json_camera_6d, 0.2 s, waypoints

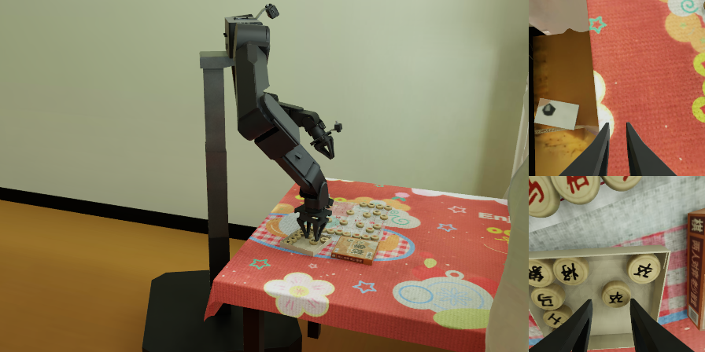R 151 190 1719, -1 94 33, 79 21 -57, 34. L 273 -83 2228, 50 86 5, -44 31 -85, 16. Base. Camera 797, 0 -94 -34
{"right": {"position": [0.151, 0.190, 1.719], "rotation": [0.609, -0.258, 0.750, 0.793, 0.209, -0.572], "gripper": 0.034}, "left": {"position": [0.273, -0.083, 2.228], "rotation": [0.745, -0.403, -0.532, -0.439, 0.305, -0.845], "gripper": 0.016}, "base": [0.000, 0.000, 0.000]}

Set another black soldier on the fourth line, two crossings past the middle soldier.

{"right": {"position": [0.154, 0.189, 1.720], "rotation": [0.609, -0.262, 0.749, 0.793, 0.207, -0.573], "gripper": 0.036}, "left": {"position": [0.273, -0.083, 2.228], "rotation": [0.745, -0.402, -0.533, -0.440, 0.306, -0.845], "gripper": 0.016}, "base": [0.000, 0.000, 0.000]}
